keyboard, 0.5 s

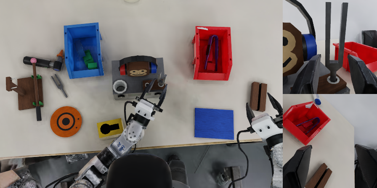R 325 740 176, -18 26 95, 73 -61 31, 56. L 55 798 245, 46 -21 86, 88 0 -47, 36. Camera 922, 0 97 26, 100 0 0

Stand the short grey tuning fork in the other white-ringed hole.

R> x1 L> a11 r7 s22
